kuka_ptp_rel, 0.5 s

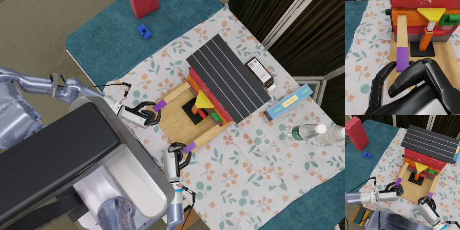R joints -14 -102 40 -104 -11 -29 -226, 306 -94 142, 76 -5 -65, 6 100 0, 23, tips -36 72 128, -36 118 134, -33 84 80, -50 84 71, -68 90 65. L joints 6 -95 -41 -102 12 -34 229, 313 98 159, 75 -3 -66, -4 -100 0, 23, tips 46 68 129, 50 115 135, 39 83 80, 54 85 69, 70 91 59. Camera 247 -77 1108, 10 12 -99, 78 -62 0

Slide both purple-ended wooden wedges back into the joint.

R: PTP_REL {A1 3.30, A2 0.83, A3 -0.13, A4 -4.67, A5 0.36, A6 5.86, A7 2.02}
R: GRIP(0.0)
L: PTP_REL {A1 0.53, A2 -0.21, A3 -1.15, A4 -0.57, A5 2.73, A6 0.14, A7 -2.75}
L: GRIP(0.0)
